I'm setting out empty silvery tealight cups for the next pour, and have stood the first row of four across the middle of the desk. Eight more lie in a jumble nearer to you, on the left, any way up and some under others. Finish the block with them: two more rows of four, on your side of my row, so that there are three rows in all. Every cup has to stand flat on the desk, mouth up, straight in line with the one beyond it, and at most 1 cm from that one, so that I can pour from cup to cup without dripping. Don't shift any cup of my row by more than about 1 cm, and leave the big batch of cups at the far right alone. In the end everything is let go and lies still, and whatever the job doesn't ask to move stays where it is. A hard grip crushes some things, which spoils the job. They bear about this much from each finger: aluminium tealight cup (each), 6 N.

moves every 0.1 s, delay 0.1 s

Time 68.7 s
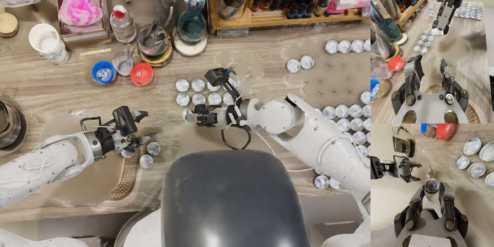C581 R507807303418557509556575536037e617756246 L479808298581543539542502409042e390722237

R497506501506498491500 L478499502496500508500
R499513502509497486500e492502507 L470502500494500511500
R496506500506497491500e493503504 L477500503497499508500
R495506500505498491500 L478499502497499508500
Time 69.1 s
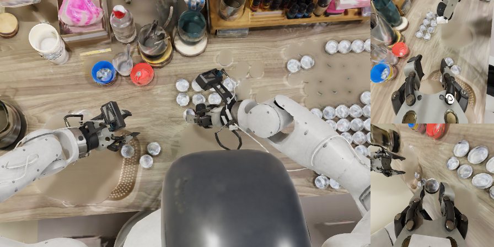C581 R507811304427567512565562544037e615756249 L470809299575555536542502409042e387716233

R497512502508497486500 L470501500494500511500
R495506499506497491500 L477499503497500507500
R495505500506497491500 L478499503497499507500
R498511502509497486500 L469503500494500511500
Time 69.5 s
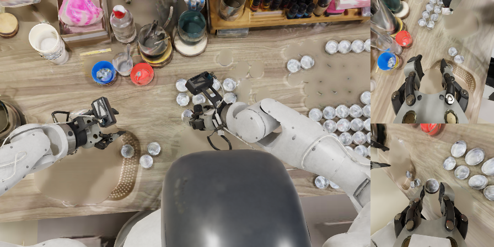C581 R508815305439578517573546551037e612756253 L460810298568566532542500409042e385712230

R495506500506497491500 L478499503497500508500
R493506499506497491500 L478498504497499508500
R497511502508498487500 L472501501495499510500
R494508499505497491500 L478499503497500508500
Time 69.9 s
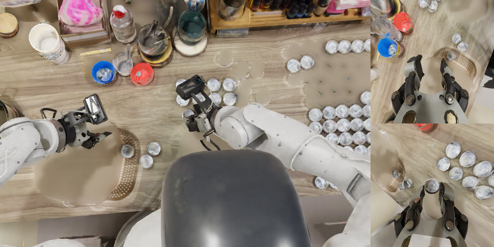C581 R507820305453585524578527557037e608756257 L449811298558577527543500410042e385710229

R495506501504497493500 L481500503497500507500
R498507504505498492500 L481501502497500507500
R497506502505498492500 L481500503497499506500
R497505501504499493500 L485499502497499505500
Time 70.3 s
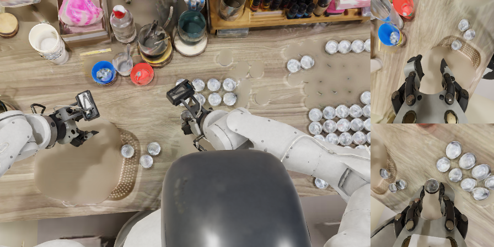C581 R506822305462588528578514561037e604755261 L442811299550583523543499410042e384708228

R497503501503499496500 L488499502499500504500e499502496
R498503502503499496500 L491499501499500503500e500502496
R499503503503499496500 L491502498498499503500
R498502502502499496500e492503501 L492502499498500503500
